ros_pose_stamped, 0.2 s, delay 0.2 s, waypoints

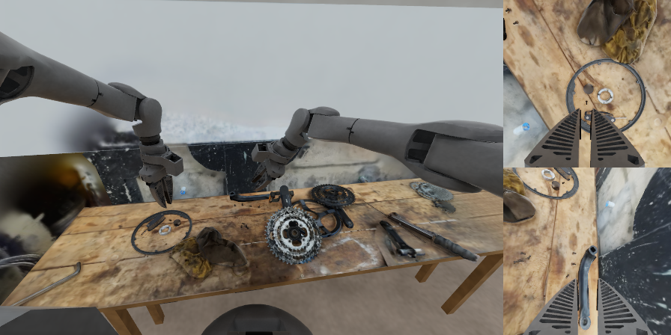R 442 8 100, 28 44 -85, 92 14 37, 33. L 339 334 92, 1 3 -100, -93 37 0, 17. Base. Camera -233 22 571, 86 0 -50, 0 -100 0
right_pose: {position: {x: 0.4417, y: 0.0076, z: 0.0997}, orientation: {x: -0.598, y: -0.754, z: -0.270, w: 0.028}}
right_gripper: {position: 0.0332}
left_pose: {position: {x: 0.3389, y: 0.3336, z: 0.0922}, orientation: {x: -0.563, y: 0.826, z: 0.009, w: 0.013}}
left_gripper: {position: 0.0175}
base: {forward: 0.0000, left: 0.0000, turn_left: 0.000}

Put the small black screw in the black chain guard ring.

finished: true
